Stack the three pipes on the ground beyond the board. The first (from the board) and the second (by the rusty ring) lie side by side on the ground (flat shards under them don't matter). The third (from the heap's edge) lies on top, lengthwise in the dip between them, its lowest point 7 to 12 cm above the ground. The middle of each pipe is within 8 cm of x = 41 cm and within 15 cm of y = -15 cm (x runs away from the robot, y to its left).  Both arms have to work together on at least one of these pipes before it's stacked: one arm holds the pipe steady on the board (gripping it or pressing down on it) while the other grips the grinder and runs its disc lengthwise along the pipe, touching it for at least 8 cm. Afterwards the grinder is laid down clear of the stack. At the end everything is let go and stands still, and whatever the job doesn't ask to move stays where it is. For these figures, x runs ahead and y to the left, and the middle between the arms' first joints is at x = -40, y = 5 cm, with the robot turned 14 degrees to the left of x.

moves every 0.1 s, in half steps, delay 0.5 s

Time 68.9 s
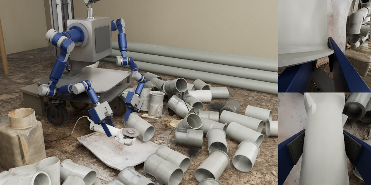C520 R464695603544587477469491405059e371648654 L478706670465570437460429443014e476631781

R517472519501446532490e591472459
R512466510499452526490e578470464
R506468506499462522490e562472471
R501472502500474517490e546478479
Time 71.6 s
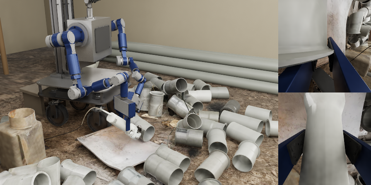C520 R478691616499600501562501421059e416641635 L478706670465570437460429443014e476631781

R501504504
R503502503
R500500500
R500500500
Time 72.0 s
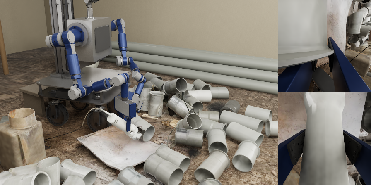C520 R479693617499600501562501421059e417641636 L478706670465570437460429443014e476631781

hold
hold
R493500511
R486500520
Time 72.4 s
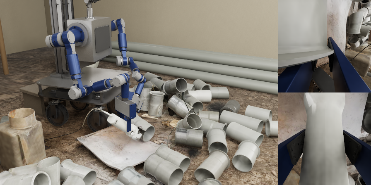C520 R479694618499600501562501421059e417641636 L478706670465570437460429443014e476631781

R490500519
R488498519
R482496521
R485498518
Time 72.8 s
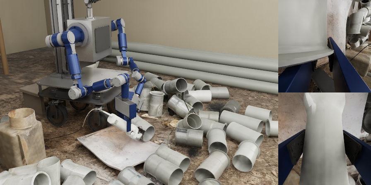C520 R479694618499600501561501421059e416641637 L478706670465570437460429442014e476631781

R485498518
R482496521
R485498518
R485498518
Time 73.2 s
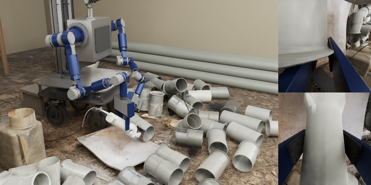C520 R477693621500600500559500420059e414643639 L477706670465570438460429442014e476631781

R482496521
R485498518
R487498517
R486496520
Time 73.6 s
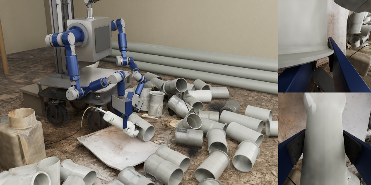C520 R474692625500600500560500420059e411644641 L477706670465570438460429442014e476631781

R485496518
R486498515
R487498517
R488498515
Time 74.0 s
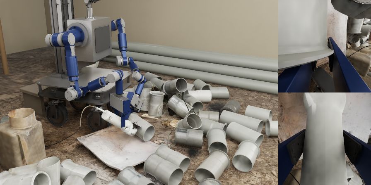C520 R471692629500600500560500420059e409645642 L478706670465570438460429442014e476631781

R490498512
R490498512
R490498514
R491498512
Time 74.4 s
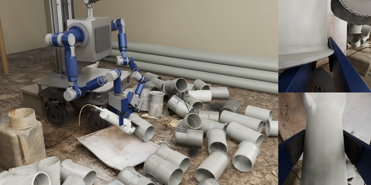C520 R468691632500600500560500420059e407646644 L478707671465570438460429442014e476631781

R493498509
R493500509
R493500509
R496500508
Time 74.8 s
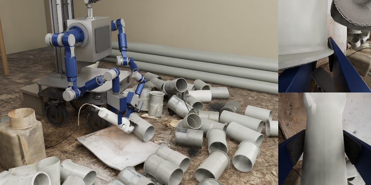C520 R466690634500600500560500420059e405646646 L478707671465570438460429442014e476631781

R496498508
R494498508
R493500509
R493500509
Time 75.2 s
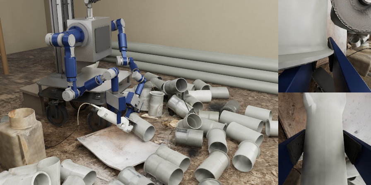C520 R464690636500600500560500420059e404647646 L478707671465570438460429442014e476631781

R493498511
R493498511
R493500509
R494500506
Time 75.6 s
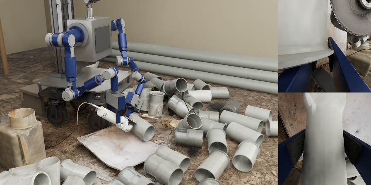C520 R463690637500600500560500420059e403647647 L478707671465570438460429442014e476631781

R498500505
hold
hold
hold
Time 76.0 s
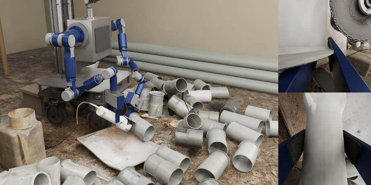C520 R462689638500600500559500420059e402647648 L478707671465570438460429442014e476631781

R495496498502500499490e497500499
R486484484505506496490e492502494
R476474468508516493490e483504489
R469468460506520492490e479506488
R469470460503516490490e479504488
R479480476502510493490e485504493
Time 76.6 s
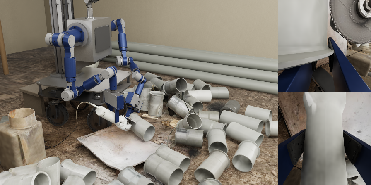C520 R461689639500600501560501420059e401648648 L478707671465570438460429442014e476631781

R490494491e494500496
hold
hold
hold
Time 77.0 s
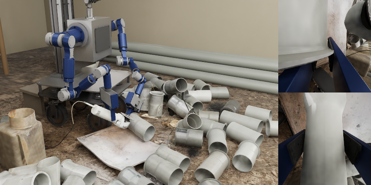C520 R457684634505600505553502415059e399648647 L478707670465570438461429442014e476631781

hold
R501502497e499500498
R504508494497504499490e496500499
R509516490497512497490e486502503
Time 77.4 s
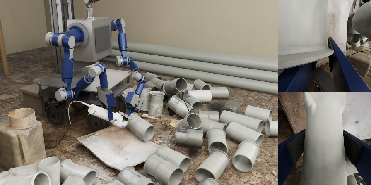C520 R454682631508600506549501413059e396649646 L478707670465570438461429442014e476631781

R513524483498516494490e479504506
R516532479497518491490e471504508
R517538477494524489490e464504511
R518542472493528487490e459504510
R516546469495528485490e455502512
R514548467495530485490e452500513
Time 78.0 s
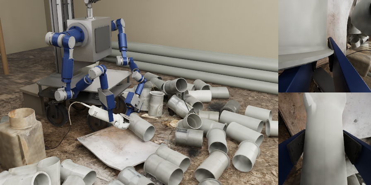C520 R456684630510599504544499410059e394649646 L478707670465570438461429442014e476631781

R512548468496534482490e450498514
R509546467495534480490e448496514
R506544464497534480490e448494514
R502542465497534480490e448492514
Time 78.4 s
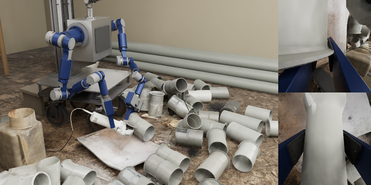C520 R460693624519598497525492404059e386650649 L478707670465570438461429442014e476631781

R497538467496532478490e446490515
R493532469498532477490e446488515
R490528472499530479490e452486513
R486522473499528479490e453486510
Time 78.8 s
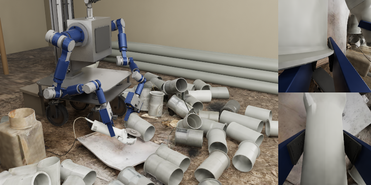C520 R462703617530595488499488401059e375649652 L478707670465570438461429442014e476631781

R483518476499524479490e453484512
R484514478499522479490e458484513
R484510480500520481490e465486508
R484508485501516485490e470488506
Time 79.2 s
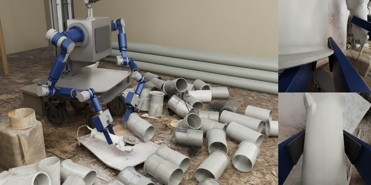C520 R461712610540589477471489405059e364647655 L478707670465570438460429442014e476631781

R487504488500512487490e477490506
R492500490499508490490e482492504
R495498493500504494490e490496501
R501498497e496498501
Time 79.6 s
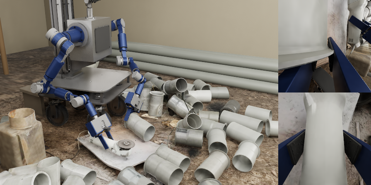C520 R457716605548582469452494412059e355644657 L478707670465570438460429442014e476631781

R503496497
R501496497
R501496497
R503496497
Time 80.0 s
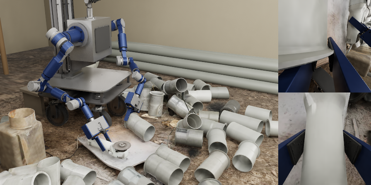C520 R454717604552578465445499417059e350642658 L478707670465570438460429442014e476631781

hold
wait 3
R500504500
R500508500
R500506500
